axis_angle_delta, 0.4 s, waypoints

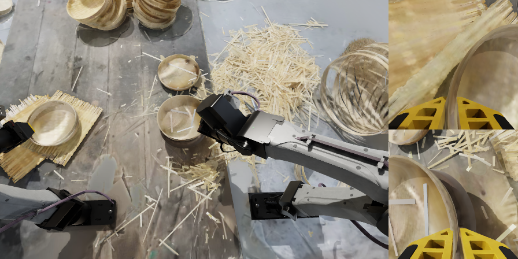R 239 -75 113, 52 24 -82, -27 -87 -42, 4. L 258 505 41, 61 -15 -78, 32 -85 41, 7. Camera -17 -3 698, 37 -5 -93, -4 -100 3

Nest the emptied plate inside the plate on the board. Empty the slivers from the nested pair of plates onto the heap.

right position: 0.1 0.2 3.9; rotation: 0.64 -0.77 0.02 0.8; gripper: 0.0
left position: 0.2 0.3 4.0; rotation: 0.81 -0.59 0.01 1.6; gripper: 0.2
